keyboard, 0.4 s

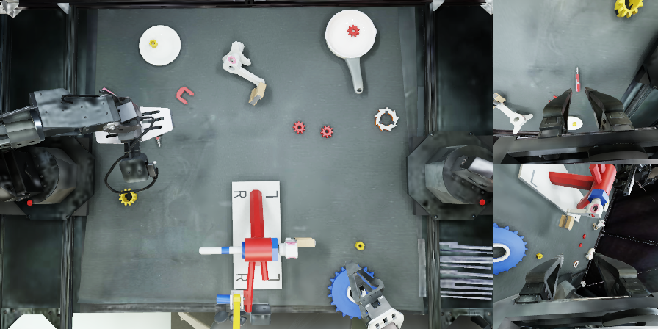R 193 665 -166, -40 63 66, -34 -77 53, 60. L -225 766 125, 2 100 1, -99 2 -17, 27. Camera 832, -1 100 6, 100 1 0

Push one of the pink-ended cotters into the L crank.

L> f29 s2 x1
